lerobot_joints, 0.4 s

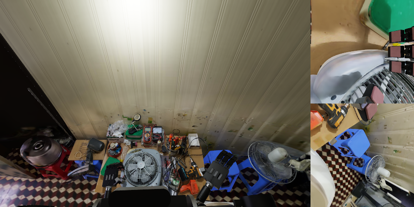R joints 95 -78 -132 -109 -91 86 63, 350 -470 397, 93 2 -37, 1 -100 -2, 117, tips -37 85 167, 68 210 227, 66 238 202, 64 257 170. L joints 83 101 54 34 43 59 151, 435 239 120, 49 -87 -10, -74 -47 47, 64, tips -25 -98 158, -18 -162 173, -25 -183 148, -25 -202 120. Camera -48 -41 1521, 69 -2 -73, -4 -100 -1
{"right_j1.pos": 94.7, "right_j2.pos": -78.4, "right_j3.pos": -132.2, "right_j4.pos": -109.4, "right_j5.pos": -90.6, "right_j6.pos": 86.1, "right_j7.pos": 63.5, "right_grip.pos": 100, "right_thumb_x.pos": -36.7, "right_thumb_y.pos": 84.5, "right_thumb_z.pos": 167.1, "right_index_x.pos": 68.3, "right_index_y.pos": 210.3, "right_index_z.pos": 226.8, "right_middle_x.pos": 65.5, "right_middle_y.pos": 238.3, "right_middle_z.pos": 202.3, "right_ring_x.pos": 63.7, "right_ring_y.pos": 257.1, "right_ring_z.pos": 169.7, "left_j1.pos": 83.3, "left_j2.pos": 101.4, "left_j3.pos": 54.0, "left_j4.pos": 33.6, "left_j5.pos": 43.2, "left_j6.pos": 58.6, "left_j7.pos": 150.8, "left_grip.pos": 53, "left_thumb_x.pos": -24.6, "left_thumb_y.pos": -97.5, "left_thumb_z.pos": 158.1, "left_index_x.pos": -18.3, "left_index_y.pos": -162.0, "left_index_z.pos": 173.2, "left_middle_x.pos": -24.6, "left_middle_y.pos": -183.3, "left_middle_z.pos": 148.3, "left_ring_x.pos": -24.8, "left_ring_y.pos": -202.1, "left_ring_z.pos": 120.5}

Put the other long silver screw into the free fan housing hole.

{"right_j1.pos": 94.7, "right_j2.pos": -78.4, "right_j3.pos": -132.2, "right_j4.pos": -109.4, "right_j5.pos": -90.6, "right_j6.pos": 86.1, "right_j7.pos": 63.5, "right_grip.pos": 100, "right_thumb_x.pos": -37.4, "right_thumb_y.pos": 84.5, "right_thumb_z.pos": 166.8, "right_index_x.pos": 67.8, "right_index_y.pos": 210.2, "right_index_z.pos": 226.8, "right_middle_x.pos": 64.9, "right_middle_y.pos": 238.2, "right_middle_z.pos": 202.2, "right_ring_x.pos": 63.5, "right_ring_y.pos": 257.1, "right_ring_z.pos": 169.7, "left_j1.pos": 88.2, "left_j2.pos": 104.3, "left_j3.pos": 59.8, "left_j4.pos": 49.8, "left_j5.pos": 46.9, "left_j6.pos": 43.5, "left_j7.pos": 143.2, "left_grip.pos": 52, "left_thumb_x.pos": -24.5, "left_thumb_y.pos": -97.5, "left_thumb_z.pos": 158.1, "left_index_x.pos": -18.4, "left_index_y.pos": -161.5, "left_index_z.pos": 172.8, "left_middle_x.pos": -24.7, "left_middle_y.pos": -182.6, "left_middle_z.pos": 147.8, "left_ring_x.pos": -25.1, "left_ring_y.pos": -201.6, "left_ring_z.pos": 120.2}
